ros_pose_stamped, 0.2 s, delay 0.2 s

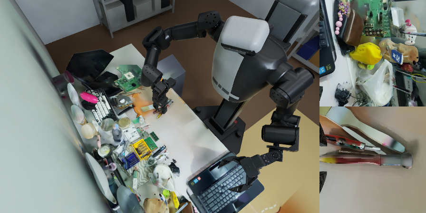R 364 -194 57, 0 -1 -100, -30 95 -1, 38. L 380 337 194, 78 -22 -58, -27 -96 0, 92. Camera 701 301 1085, -30 -43 -85, -82 57 0
right_pose: {position: {x: 0.3635, y: -0.1943, z: 0.0568}, orientation: {x: -0.153, y: 0.988, z: -0.003, w: 0.002}}
right_gripper: {position: 0.0381}
left_pose: {position: {x: 0.3803, y: 0.3370, z: 0.1939}, orientation: {x: 0.881, y: -0.122, z: 0.453, w: 0.063}}
left_gripper: {position: 0.0924}

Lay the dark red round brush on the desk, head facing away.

right_pose: {position: {x: 0.3630, y: -0.1938, z: 0.0483}, orientation: {x: -0.151, y: 0.989, z: -0.003, w: 0.001}}
right_gripper: {position: 0.0249}
